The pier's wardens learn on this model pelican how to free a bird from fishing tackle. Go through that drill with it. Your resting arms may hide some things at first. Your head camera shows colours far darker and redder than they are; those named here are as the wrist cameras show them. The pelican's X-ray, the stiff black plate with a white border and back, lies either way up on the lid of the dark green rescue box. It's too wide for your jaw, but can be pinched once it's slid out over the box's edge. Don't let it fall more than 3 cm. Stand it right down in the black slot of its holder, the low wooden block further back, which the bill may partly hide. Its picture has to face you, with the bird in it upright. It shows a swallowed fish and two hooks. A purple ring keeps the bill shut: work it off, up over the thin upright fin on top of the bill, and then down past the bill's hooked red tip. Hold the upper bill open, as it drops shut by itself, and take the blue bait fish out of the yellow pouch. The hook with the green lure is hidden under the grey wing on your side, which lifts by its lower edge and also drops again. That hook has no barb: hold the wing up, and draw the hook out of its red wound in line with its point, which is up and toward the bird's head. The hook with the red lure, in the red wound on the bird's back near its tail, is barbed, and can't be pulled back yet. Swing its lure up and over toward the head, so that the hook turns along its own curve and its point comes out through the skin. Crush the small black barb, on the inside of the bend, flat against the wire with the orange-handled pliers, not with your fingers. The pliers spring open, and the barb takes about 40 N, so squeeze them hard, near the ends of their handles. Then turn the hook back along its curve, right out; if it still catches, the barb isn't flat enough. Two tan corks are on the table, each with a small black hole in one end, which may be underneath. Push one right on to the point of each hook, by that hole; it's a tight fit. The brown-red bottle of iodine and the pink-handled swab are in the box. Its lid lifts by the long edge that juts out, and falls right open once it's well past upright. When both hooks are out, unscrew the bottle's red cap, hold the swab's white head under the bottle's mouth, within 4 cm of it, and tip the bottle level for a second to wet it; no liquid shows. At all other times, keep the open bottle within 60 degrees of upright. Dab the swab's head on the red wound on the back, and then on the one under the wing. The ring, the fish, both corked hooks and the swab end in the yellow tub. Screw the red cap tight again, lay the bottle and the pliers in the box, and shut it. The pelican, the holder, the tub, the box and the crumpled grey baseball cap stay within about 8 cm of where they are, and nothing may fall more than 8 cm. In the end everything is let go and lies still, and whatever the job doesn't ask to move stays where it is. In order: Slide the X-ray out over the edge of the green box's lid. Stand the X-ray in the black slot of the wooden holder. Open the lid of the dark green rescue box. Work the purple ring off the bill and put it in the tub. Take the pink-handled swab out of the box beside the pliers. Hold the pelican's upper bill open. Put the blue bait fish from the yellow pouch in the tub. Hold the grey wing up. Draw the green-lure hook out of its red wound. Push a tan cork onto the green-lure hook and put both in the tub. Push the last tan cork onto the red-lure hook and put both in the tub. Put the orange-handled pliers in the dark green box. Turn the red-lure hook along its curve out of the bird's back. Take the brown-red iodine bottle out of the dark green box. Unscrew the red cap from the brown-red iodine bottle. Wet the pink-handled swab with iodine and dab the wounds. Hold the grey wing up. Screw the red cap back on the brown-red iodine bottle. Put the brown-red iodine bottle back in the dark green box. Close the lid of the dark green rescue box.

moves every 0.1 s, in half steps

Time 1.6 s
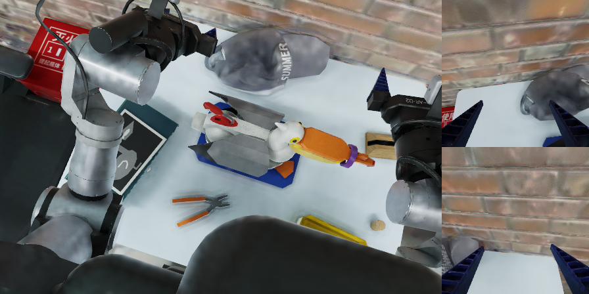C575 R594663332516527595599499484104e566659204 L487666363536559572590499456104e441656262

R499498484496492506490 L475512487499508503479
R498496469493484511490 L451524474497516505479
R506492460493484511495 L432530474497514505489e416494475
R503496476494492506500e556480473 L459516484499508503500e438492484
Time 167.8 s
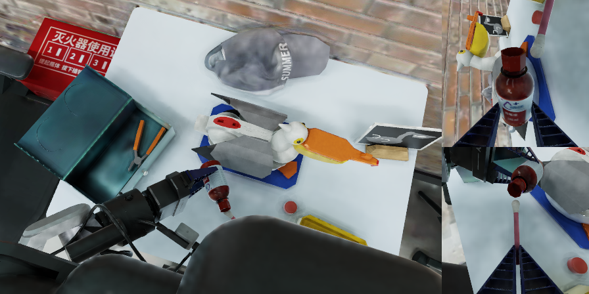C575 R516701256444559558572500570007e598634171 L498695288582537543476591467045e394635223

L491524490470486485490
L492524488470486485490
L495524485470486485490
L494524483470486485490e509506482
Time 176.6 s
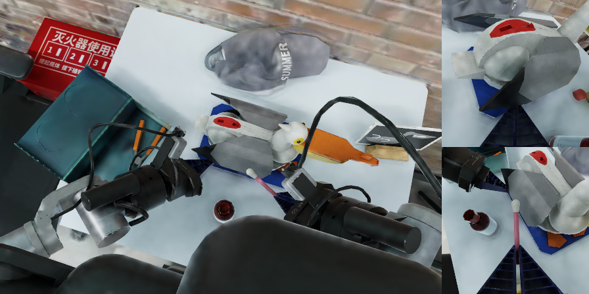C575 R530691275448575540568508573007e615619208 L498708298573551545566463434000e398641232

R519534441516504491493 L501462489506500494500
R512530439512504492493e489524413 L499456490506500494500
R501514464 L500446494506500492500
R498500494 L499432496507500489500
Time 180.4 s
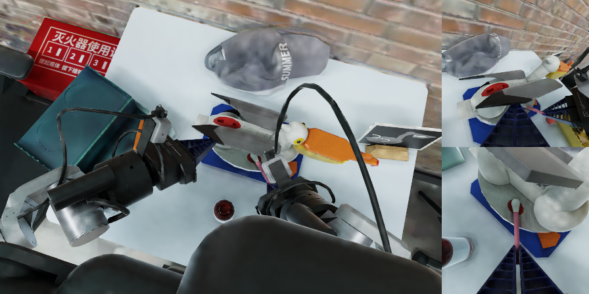C575 R528704285474582551588499547007e596644211 L500677302580533550559460430000e391633232

R501508496
R501508496
R501508496
R501508496
R501484496
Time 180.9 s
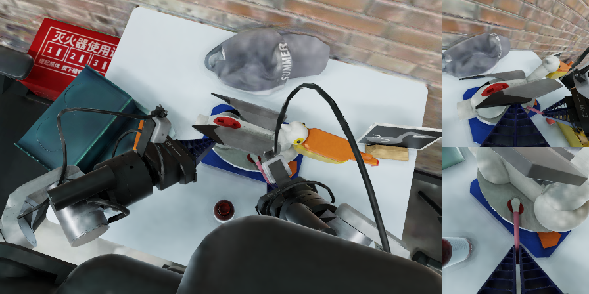C575 R529704284474583550588499547007e597643211 L500677302580533550559460430000e391633232

R501460496
R519460481500490500493
R536474463503480501493
R545484456502480499493e555450444
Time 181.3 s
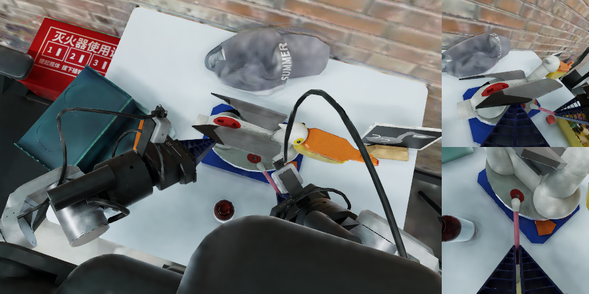C575 R534699277470584545583500555007e604636208 L500677302580533550559460430000e391633232

R547488457500478500493e550442452
R553490464499476498493
R552492472501480496493
R550492473499480496493 L496516489499500504500
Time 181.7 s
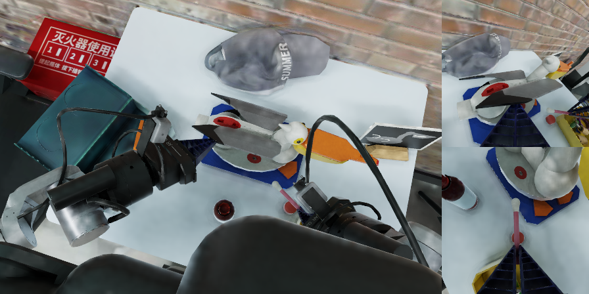C575 R544699268464585538573500569007e614623200 L500678302580533550559460430000e391633231

R556494467496476495493 L492530475498500507500
R554494478498480494493 L491534471494498506500
R553496481499480496493 L492540475494498506500
R556496473498476494493 L494546477494500506500
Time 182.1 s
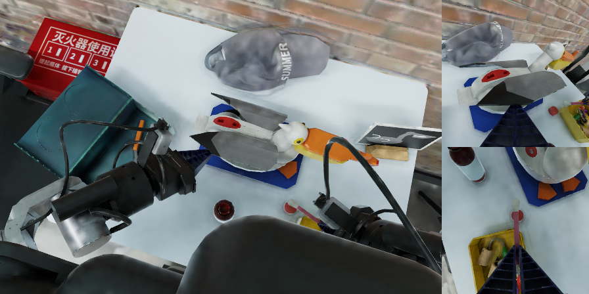C575 R555698261461587529559500580007e619608197 L498685297578538549562461431000e392634228

R556498478498480494493 L496542480494500506500
R546506479498482494493 L498546488496500506500
R547516476498480492493 L497560490494500508500
R531532479496484493493 L500566500492500509500
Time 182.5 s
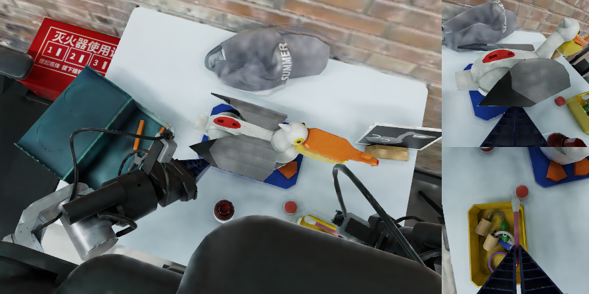C575 R565701255462590520547500588007e621601196 L498695296576543548564462433000e395637228

R520546489497490490493 L502564508492500509500
R503540495498494494493 L505562515494500508500
R498528501 L506562519494500508500
R499514504503500501514 L482520497496500506500
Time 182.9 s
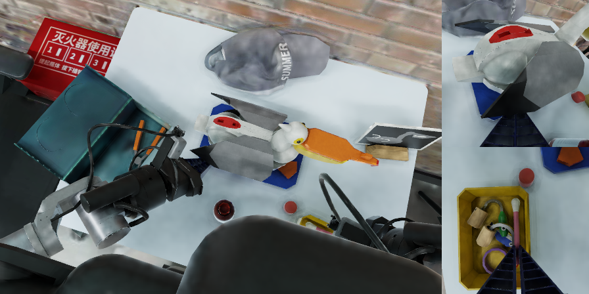C575 R566709254464592518544500590008e620606197 L498706298574549546566464434000e398640231

R499504503503500501510 L458480474
R497498503500500500506 L450484455511506501500
R497498503 L455500445525510500500
R496496506 L469512457515506501500
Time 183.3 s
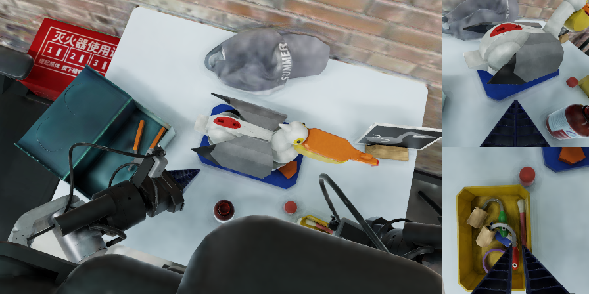C575 R566709254464592517544500590017e620606197 L489704291576544548563471428000e392633226

R497474505 L473514456513508500517
R497452505 L472508446525514498517
R478458528500494494507 L477520436519514500529
R454474545498490486507 L490518444516512499519
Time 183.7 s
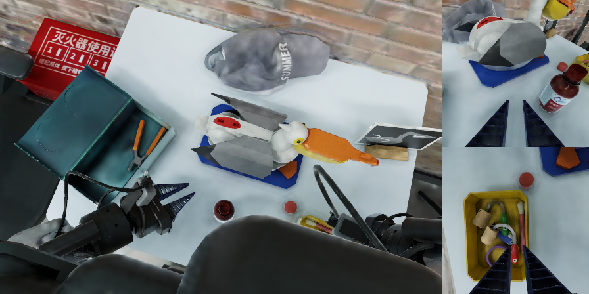C575 R564704256468594514543501590021e620606201 L486705281581535548556483419028e390630222

R439476551498488486500 L495512453516512499509
R442486546495488485507e468574582 L503514453515512499518
R439494545496488482507e455574593 L514512453516514497518
R441496545497490484500 L517512456513514496509
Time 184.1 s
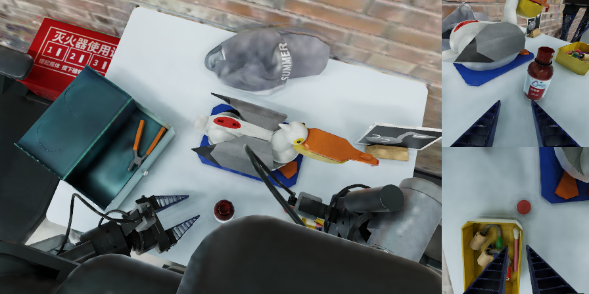C575 R552702264479597507535501593029e612621218 L487707271586528543547493412050e392632221

R449502536497490484507 L522512463514512498518
R459508530497492484507 L525512469512510498518
R468508523498494486500 L523510474510510497509
R475506521498496488500 L517508480508508498500
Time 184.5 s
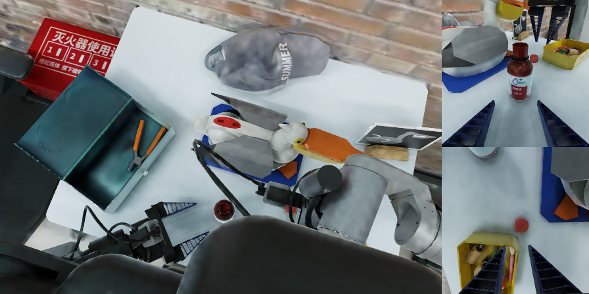C575 R545704269490599503531500595036e602627233 L492709265589522539540500408067e395636221

R482504516499496492500 L512506486506506500500
R489508512500498494507 L506502492
R492510509500498494507
R492510509500496494500
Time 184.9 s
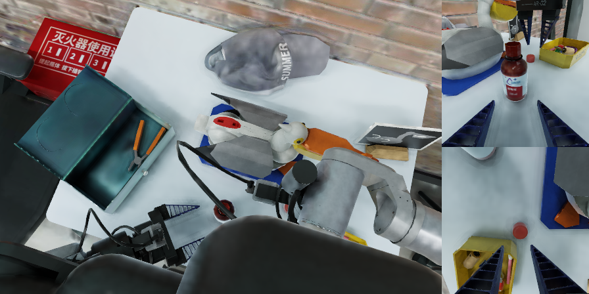C575 R543706270495600501529500596043e597629238 L493710264590521538538502408067e396637221

R494510508500498494500e485490526
R494510508500498494500e486488528
R494508508500496494500
R494506506
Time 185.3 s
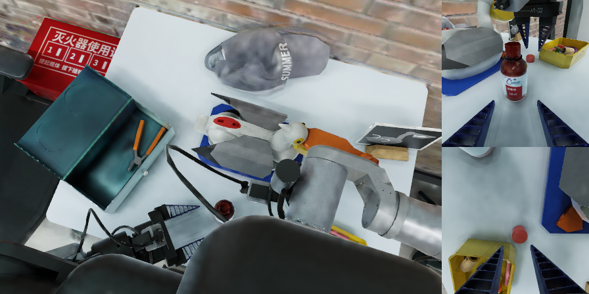C575 R542709271500600500527500596043e594628242 L493709264590521538538502408067e396637221

R496502508
R498498507e497494509
R496496506
R499496504
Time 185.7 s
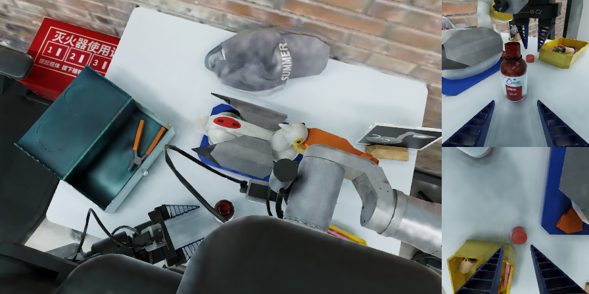C575 R542709271500600500527500596043e594628243 L493709264590521538538502408067e396637221

R497496505
R497496503
R497498503
R497498503
R497496505
R497496505
R497496505
R497496505
R497496505
R500524506 L515504508
R504550505 L530508515
R504550494 L540508520499500498495
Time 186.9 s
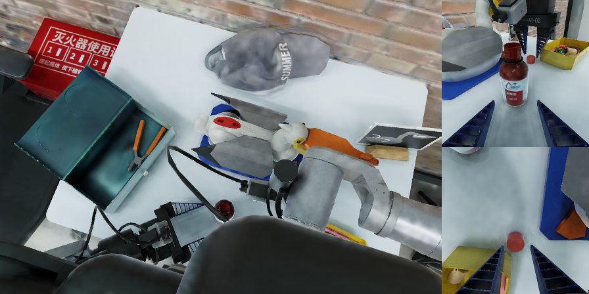C575 R542714272500600501526499596043e594629242 L496710265590522538538502408067e397639222

R501532496 L538510519500500500495
R497516499499500498460 L538508519500500500495
R499506496499500498460 L538508519
R495472497499502503472 L523506512500500500460
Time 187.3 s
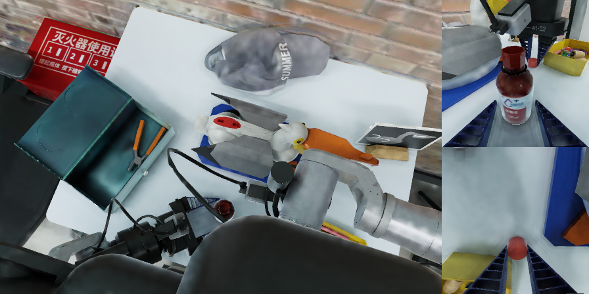C575 R542717272500600500527500596029e593630242 L504712270590521538538502408054e402644224

R494442500499502504472 L508502504500500500460
R492432509504502505472 L500502500500500500460
R481436506504506511490 L501488502501502504460
R473434507506510517490 L503476503502504506460
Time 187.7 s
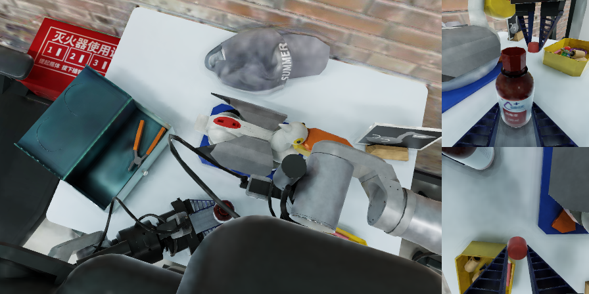C575 R539704272493600501531501595029e596626242 L505711269590523537537502407046e401643225

R473434509506512517490 L505466509502504506460
R473434507506512517490 L506472513504506511490
R473432507506512519490 L507478516505510515490
R472434505506510519490e522472495 L510480518507512515490
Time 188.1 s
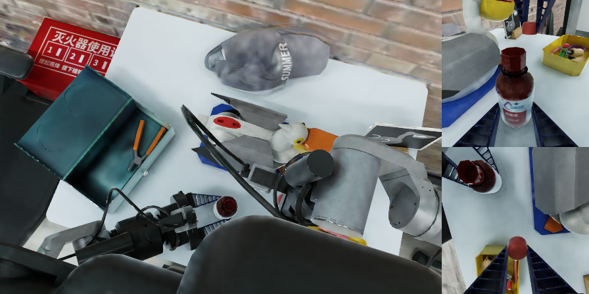C575 R533690273480598506539502592029e600622241 L505707272589531532531508405046e397639228

R468436506507512521490e520474496 L513480519506512517490
R465434509507512521490 L514482517504512518490
R469442508504510520490 L513478515505512515490
R463458508504510520490 L511480515506512517490
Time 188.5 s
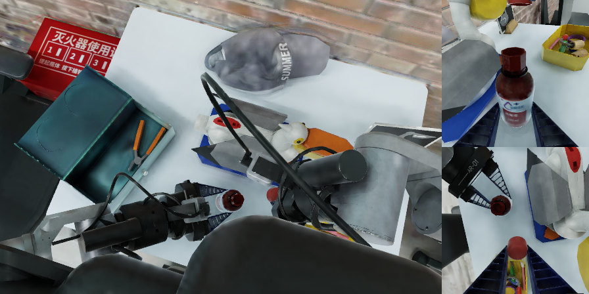C575 R526678274467594511546506588029e603619239 L507704275586543525521514403046e394636237

R458472507506510517490 L511482515506512517490
R461480504503508516490 L513482515504510513490
R477488501501504510490 L509488508502506506490
R491496499484538509490 L510486511504508511490
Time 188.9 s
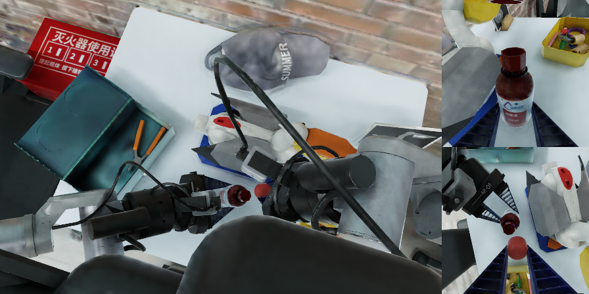C575 R521674275460590515550508586029e603620239 L508702277584550522515518403046e393634245

R496500499470566512490 L509486516504512520490
R498502501476554510490 L514478517506512513490
R500500500470564512490e490530489 L508488506504506505490
R500500500461586515490e487536485 L504496501
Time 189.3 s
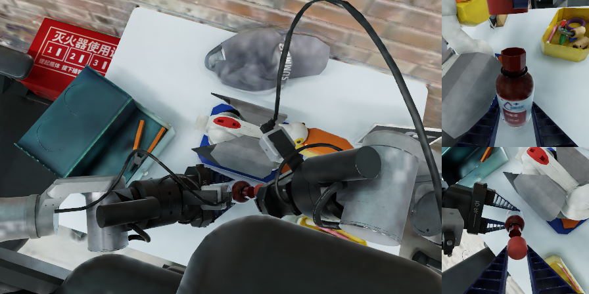C575 R520674275460590515586532540029e601625237 L509700279580558518506521402046e394632255

R498500501457592516490
R498502501457592516490
R500502500457592516490
R500502500459592516490
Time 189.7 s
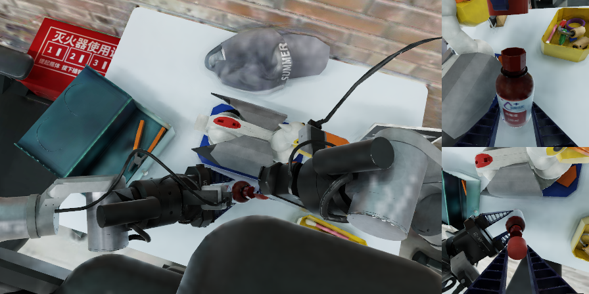C575 R520674275459590514583543463029e600630233 L509700279580558518506521403046e394632255

R497506503478552509490
R494510500495510504490
R492512501
R492516501e501498504
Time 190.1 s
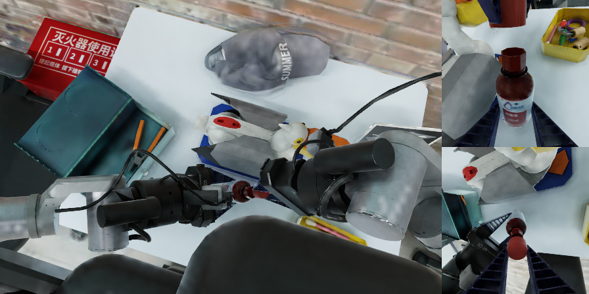C575 R519676275459590515575543450029e599633232 L510700279580558518506521403046e395632255

R492516501e501496504
R499512503
R500506500
hold
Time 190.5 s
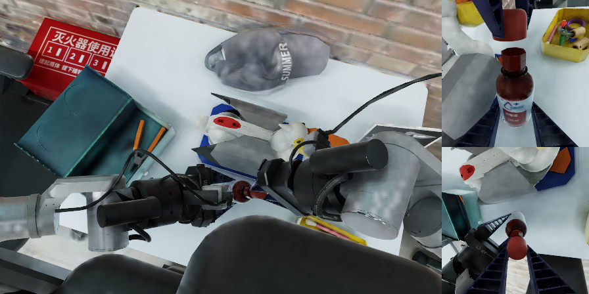C575 R519678276459590515575543450029e599632232 L510700279580558518506521403046e395632255

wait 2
R496508499
R491516499501500502490
R489520497
R491518499
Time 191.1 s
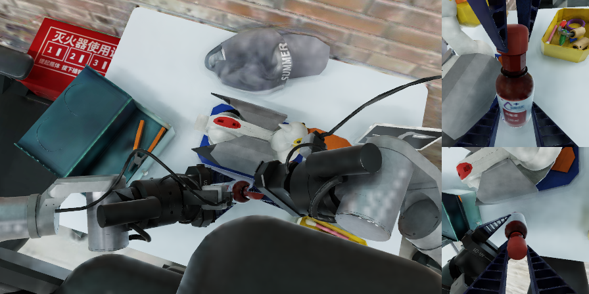C575 R518680276458590515575543450029e599634231 L510700279580558518506521403046e395632255

R492514501
R494514502
R494514502
R494514502
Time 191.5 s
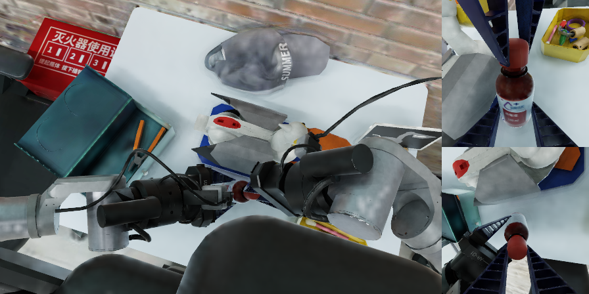C575 R516683276458590515575544450029e597635230 L510700279580558518506521403046e395632255

R494514502
R496510501482540508490
R500506500463580514490 L504496499
R502502499457588516490 L504494499
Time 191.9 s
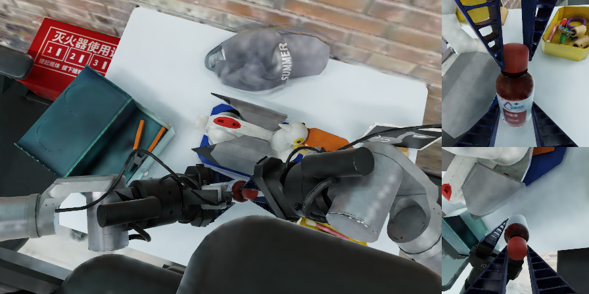C575 R515684276457589515546536419028e595639227 L509700279579558518506521403046e395632255

R502502499457588516490 L502496499
R500502500458588514490e470540466
R502502499458588514490e467538469
R502502499457588516490
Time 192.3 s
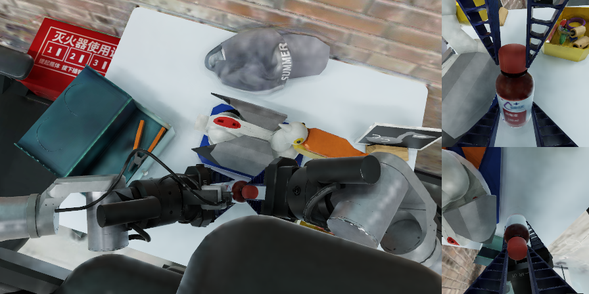C575 R515684276457589515488511401028e590646221 L509700279580558518506521403046e394632255

R501502497457588516490
R501502497457590516490
R501502497458588514490
R501502497475550508490e492506494
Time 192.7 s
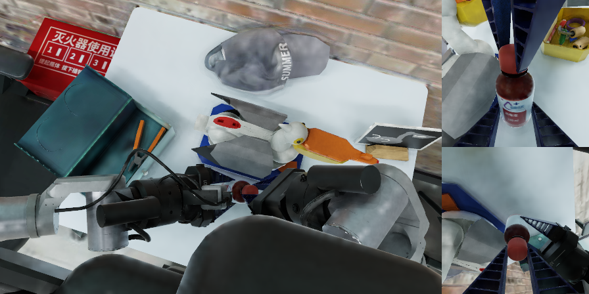C575 R515684276457589515429478433030e582652216 L509700279580558518506521403046e394632255

R500502500494512502490e513494502
hold
hold
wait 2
R502500499500500500515
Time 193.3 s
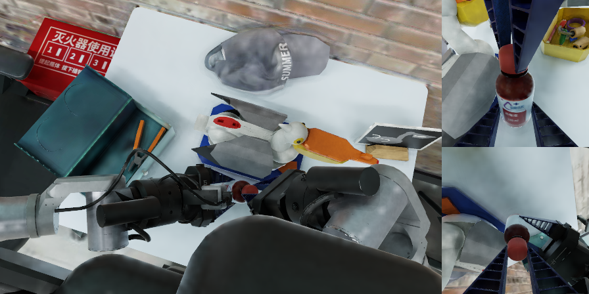C575 R515684276457589516426476437030e583652216 L509700279580558518506521403046e394632255

R502500499500500500515
R500502500500500500512
R499500498 L494508502
L494508502
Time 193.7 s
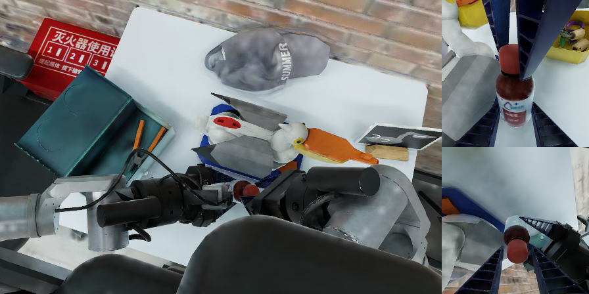C575 R515684276457589516426476437043e583651216 L510699279580557518506521403046e395632255

L496506499
L497504499
R515474495 L497504499
R529448491 L497504499
R527450500e545468521 L497504499
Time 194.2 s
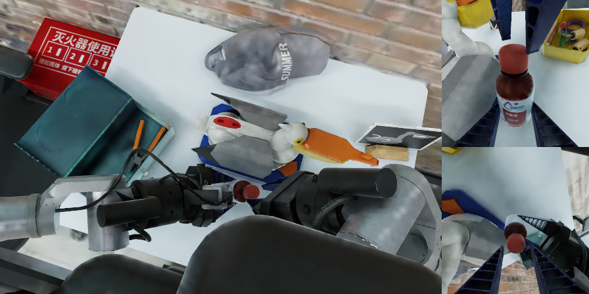C575 R518678274457589515426475437043e586649217 L510700279580557518506521403046e395633255

R540464502e560458510 L495512497495492510490
R559468500 L494518496487486519490
R549472503 L501510496490490514490
R552482504e553458483 L502508499492490515490
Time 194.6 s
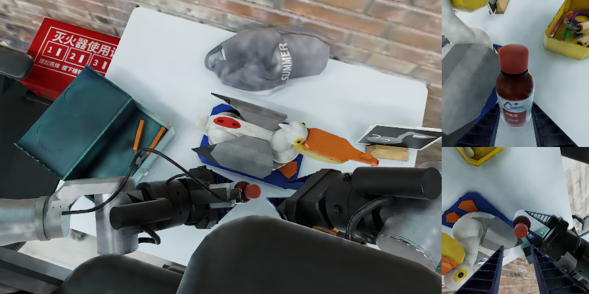C575 R528672274457589515427475437043e597642216 L509703278571567520512516402046e398636255

R563488500e562448471 L497512499487488519490
R566490504 L502506499488490514490
R562490503 L497506503490490516490
R568490503 L494504500489490516490
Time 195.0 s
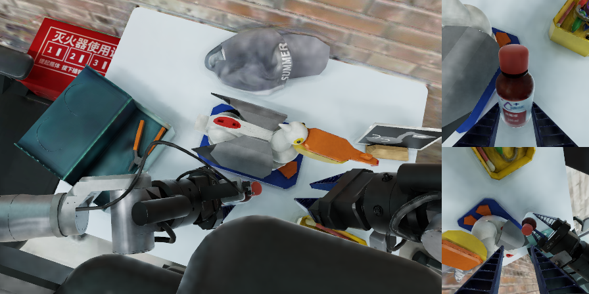C575 R541670274457589515427476436043e606634210 L508705278560578518519509402046e403640258

R563492505e534462470 L494502502490492514490
R533496504e524468484 L487500504487488517490
R511500503 L480498504482484523490
L473486509480486523490
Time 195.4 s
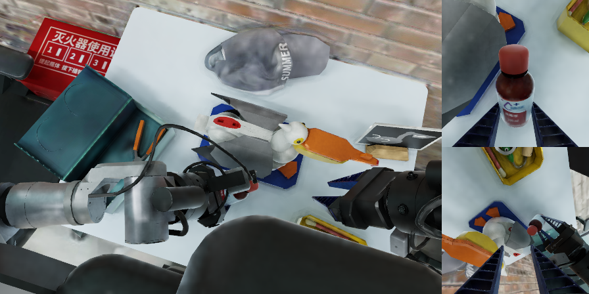C575 R547669274457589516426476437043e610630207 L505706278548586514527501404046e408643262

L465482509480486523490
L451478518483482525490
L442476517482480523490
Re508488499 L435476521485482520490
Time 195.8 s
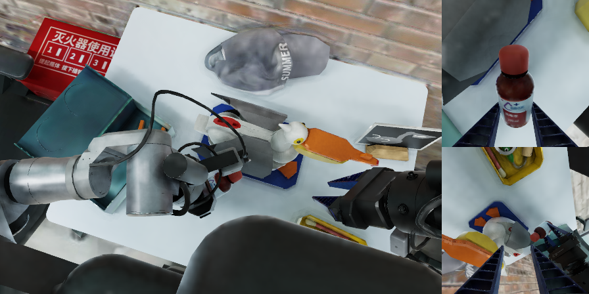C575 R547669274457589516426476437043e610630207 L495702279531595505539492408046e412640270

Re508488499 L433480522487482517490
L443486519490484514490
L442488517492486513490
L433488513492484515490
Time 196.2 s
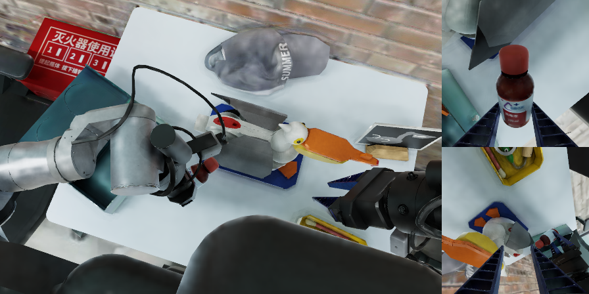C575 R547670274457589515426476437043e611628206 L482698282521598499550489414046e408635272

L427488513492482515490
L427488509492484513490e458446507
L427490509494484513490e458440505
L427490509494484513490
